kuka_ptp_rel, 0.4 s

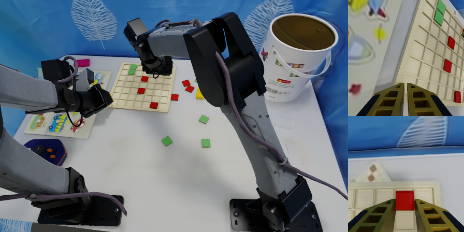R joints 39 138 108 -35 25 39, 475 65 22, 56 -7 -82, -11 -99 2, 23. L joints 14 89 31 2 28 -17, 328 232 20, 58 -33 -74, 20 -83 52, 2. Camera -79 -21 555, 55 5 -84, 4 -100 -4

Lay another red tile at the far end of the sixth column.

R: PTP_REL {A1 -0.04, A2 0.08, A3 0.07, A4 0.04, A5 -0.04, A6 -0.05}
R: GRIP(17.0)
L: PTP_REL {A1 0.00, A2 -0.04, A3 0.02, A4 -0.06, A5 0.00, A6 0.00}
L: GRIP(2.0)
